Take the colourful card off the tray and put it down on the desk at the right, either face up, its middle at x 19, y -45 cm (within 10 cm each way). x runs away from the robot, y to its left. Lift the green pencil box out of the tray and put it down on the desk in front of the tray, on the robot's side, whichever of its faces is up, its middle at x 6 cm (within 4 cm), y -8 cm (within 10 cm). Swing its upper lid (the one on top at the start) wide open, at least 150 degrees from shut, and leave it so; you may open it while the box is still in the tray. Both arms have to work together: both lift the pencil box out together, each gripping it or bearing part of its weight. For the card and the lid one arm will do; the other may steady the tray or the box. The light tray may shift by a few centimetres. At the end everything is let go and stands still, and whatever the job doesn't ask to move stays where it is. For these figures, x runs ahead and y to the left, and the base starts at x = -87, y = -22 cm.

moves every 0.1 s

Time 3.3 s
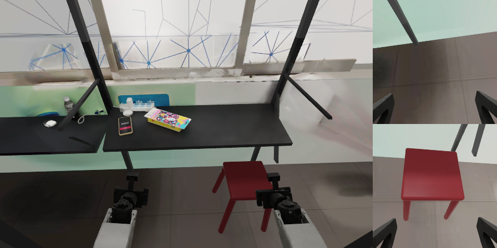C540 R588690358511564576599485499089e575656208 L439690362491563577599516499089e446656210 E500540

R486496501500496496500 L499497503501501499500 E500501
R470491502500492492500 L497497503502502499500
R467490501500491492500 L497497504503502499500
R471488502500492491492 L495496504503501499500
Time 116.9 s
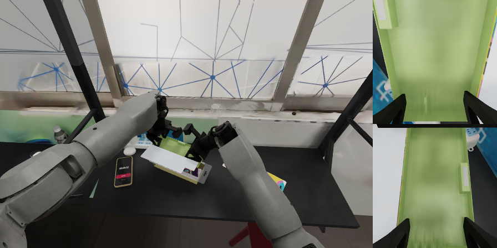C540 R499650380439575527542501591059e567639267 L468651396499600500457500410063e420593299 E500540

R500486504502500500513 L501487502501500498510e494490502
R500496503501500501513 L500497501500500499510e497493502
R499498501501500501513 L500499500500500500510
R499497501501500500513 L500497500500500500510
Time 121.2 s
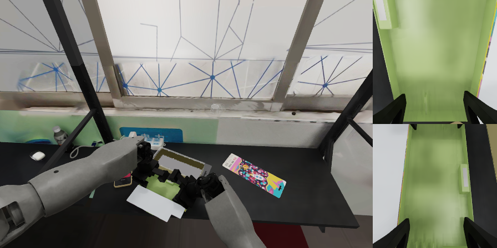C540 R486680348438574528541500591060e556653231 L455681364501600501457501410063e394599278 E500540

R501502499499500499512 L498504499500499501510
R501502499500500499512 L499504499500499501510
R500502499500500500512 L498504500500499501510
R500502499500500500512 L499503500500499501510
R500501500500500500512 L500502500500500500510
R500501500500500500512 L500501500500500500510
R500501500500500500512 L499501500500500500510
R500501500500500500512 L500501500500500500510
R500501500500500500493 L500501500500500500491
R500501500500500500493 L500501500500500500491
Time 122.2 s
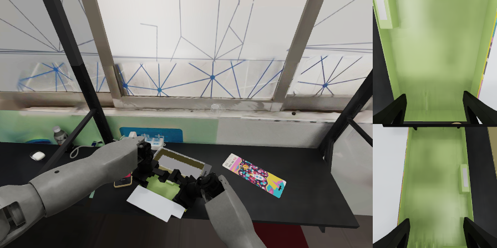C540 R486680348439574528541500591057e556653231 L455682364500600501458501409059e394599278 E500540

R500501500500500500495 L500500500500500500493
hold
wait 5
R500490499 L499490500
R500479499 L498479499
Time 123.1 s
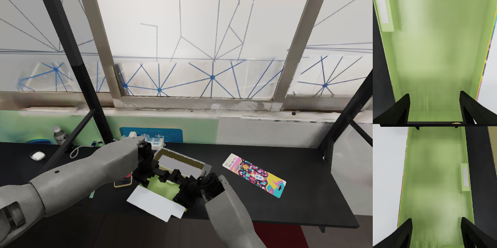C540 R486679348439574527541500591054e556653232 L456681363500600500457500410055e394599278 E500540

R502471502 L498472503
R506469505 L495468509
R512466512 L495466517
R516464515 L498465520
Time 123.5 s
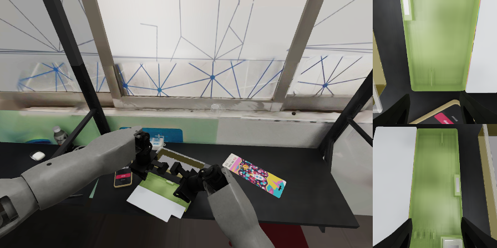C540 R488668349438574526541501591054e559653235 L454669366500600500458500409055e392595279 E500540

R512477512 L500477515
R507490507 L501490507
R501498501 L502499501
R499502498 L502504497
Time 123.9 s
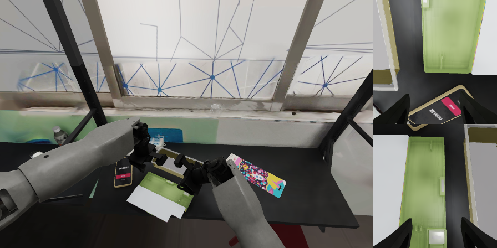C540 R491663352439574528541499591054e561652238 L453664370500600502458502409055e392593281 E500540

L502503498
L502501499
hold
hold
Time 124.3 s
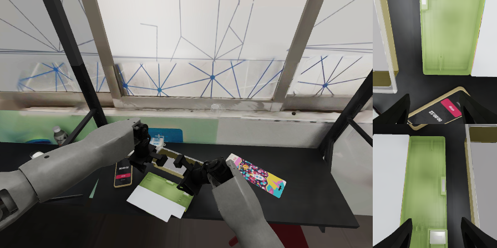C540 R491663352439574528541499591054e561652238 L454664369500600502458501409055e392593281 E500540

hold
hold
hold
hold
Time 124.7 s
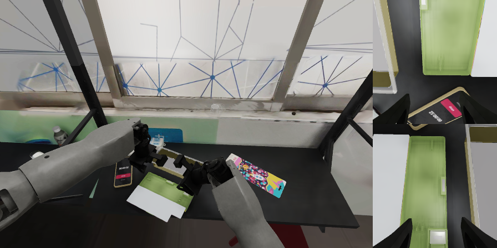C540 R491663352439574528541499591054e561652238 L454664369500600502458501409055e392593281 E500540

hold
hold
hold
hold
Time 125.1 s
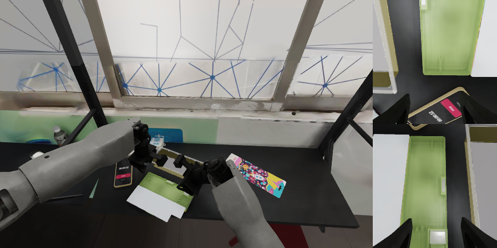C540 R491663352439574528541499591054e561652238 L454664369500600502458501409055e392593281 E500540

hold
hold
hold
hold
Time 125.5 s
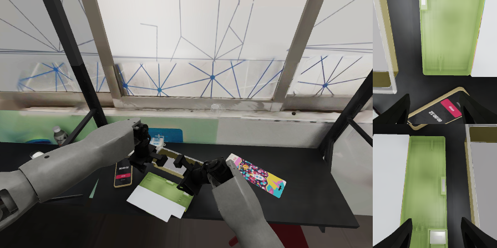C540 R491663352439574528541499591054e561652238 L454664369500600502458501409055e392593281 E500540

done
